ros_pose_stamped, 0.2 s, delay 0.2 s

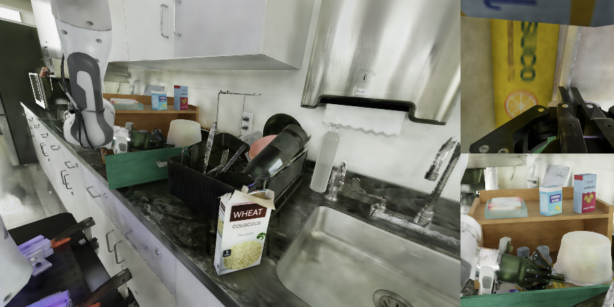R 535 178 102, 92 -31 -24, 25 -2 97, 6. Camera 91 -488 352, 75 58 -32, 63 -77 9
pose: {position: {x: 0.5351, y: 0.1776, z: 0.1022}, orientation: {x: 0.625, y: 0.480, z: 0.342, w: 0.511}}
gripper: {position: 0.0065}

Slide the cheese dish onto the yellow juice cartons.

pose: {position: {x: 0.5307, y: 0.1759, z: 0.1061}, orientation: {x: 0.624, y: 0.479, z: 0.343, w: 0.513}}
gripper: {position: 0.0182}
